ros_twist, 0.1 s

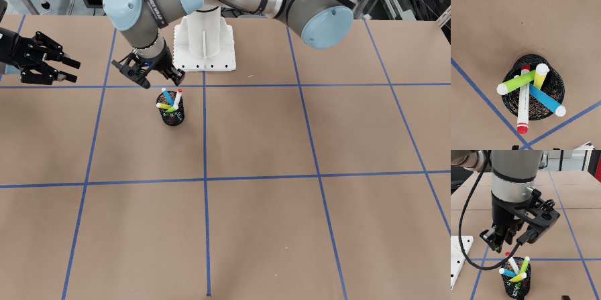R 397 -325 309, 1 82 -58, 100 -1 0, 42. L 315 -101 180, -22 17 -96, -62 -79 1, 39. Camera 850 1 807, -41 8 -91, 6 100 6

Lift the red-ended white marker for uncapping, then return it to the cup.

right_twist: {linear: {x: 0.000, y: 0.000, z: 0.000}, angular: {x: 0.00, y: 0.00, z: 0.00}}
right_gripper: {position: 0.042}
left_twist: {linear: {x: 0.023, y: 0.023, z: -0.117}, angular: {x: 0.04, y: 0.00, z: -0.12}}
left_gripper: {position: 0.039}
